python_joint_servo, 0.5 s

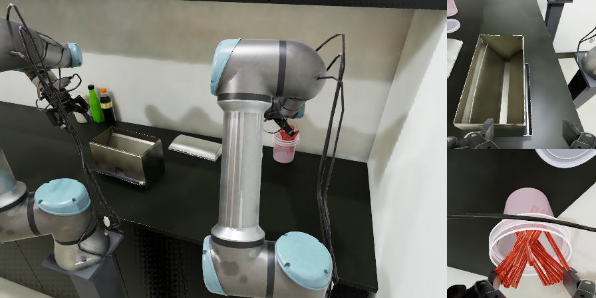R joints 102 -59 95 -143 -127 63, 683 -187 136, 36 -54 -76, 84 55 0, 80. L joints 122 -86 105 -86 -117 -46, 328 524 216, -6 -57 -82, -99 11 0, 87. Camera -422 -276 744, 79 27 -54, 31 -95 -1
right.servo_j([1.787, -1.031, 1.661, -2.502, -2.223, 1.105])
right.gripper.move(0.080)
left.servo_j([2.128, -1.507, 1.841, -1.494, -2.038, -0.804])
left.gripper.move(0.087)

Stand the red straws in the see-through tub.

right.servo_j([1.789, -1.020, 1.668, -2.519, -2.225, 1.105])
right.gripper.move(0.040)
